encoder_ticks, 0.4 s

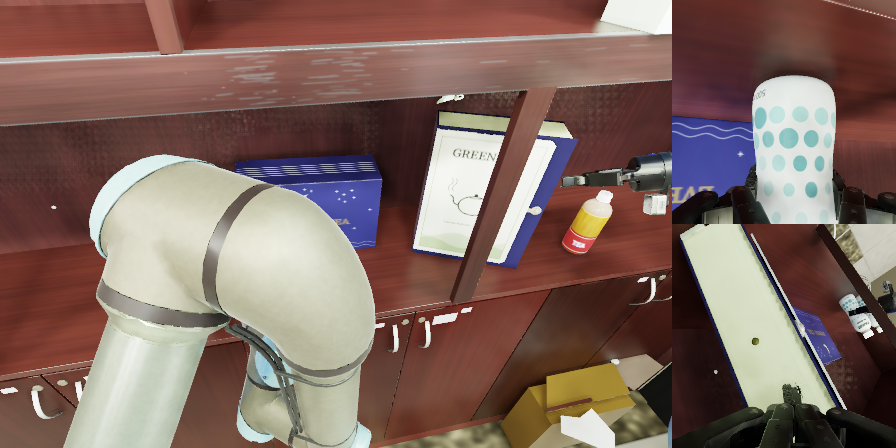R joints 51 -78 107 -89 -22 -94, 599 -398 261, 43 84 -33, -72 54 44, 0. L joints 52 -46 133 -236 -41 -24, 611 347 82, 91 25 -34, -27 96 0, 55. Camera 49 247 688, 75 -15 -64, -19 -98 1
2625,1155,3269,1036,1792,978,0,2637,1525,3565,-642,1581,1774,55

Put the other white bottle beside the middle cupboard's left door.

2625,1155,3269,1036,1792,978,0,2559,1462,3586,-550,1639,1711,35
